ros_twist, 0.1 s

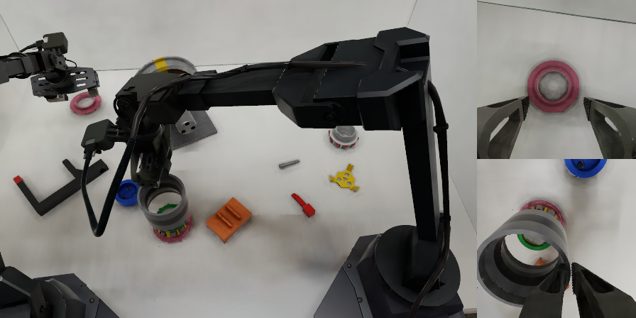R 251 95 153, 0 1 -100, 99 -16 0, 4. L 590 325 62, 45 4 -89, 6 -100 -1, 67. Camera -119 -3 715, 56 -8 -83, -15 -99 -1

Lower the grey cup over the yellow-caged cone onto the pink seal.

right_twist: {linear: {x: 0.005, y: -0.007, z: 0.001}, angular: {x: 0.00, y: 0.00, z: 0.00}}
right_gripper: {position: 0.000}
left_twist: {linear: {x: 0.000, y: 0.000, z: 0.000}, angular: {x: 0.00, y: 0.00, z: 0.00}}
left_gripper: {position: 0.067}
